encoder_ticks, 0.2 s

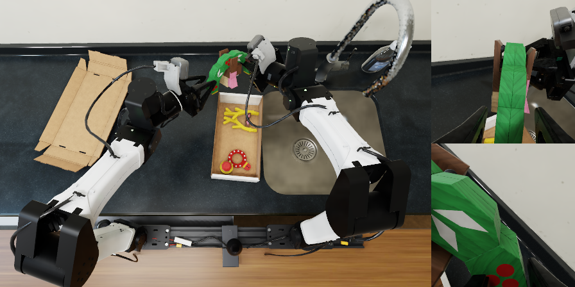R joints 9 102 73 1 -32 -32, 491 -83 204, 65 63 -42, 75 -61 25, 28. L joints -17 87 50 25 33 -15, 405 30 239, 62 -76 -18, -67 -64 37, 41. Camera 90 1 780, 26 1 -96, 0 -100 -1
2154,3212,2877,2058,1688,1685,28,1854,3043,2621,2332,2418,1875,41

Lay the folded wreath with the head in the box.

2150,3210,2877,2058,1688,1684,19,1884,2985,2573,2297,2458,1890,42
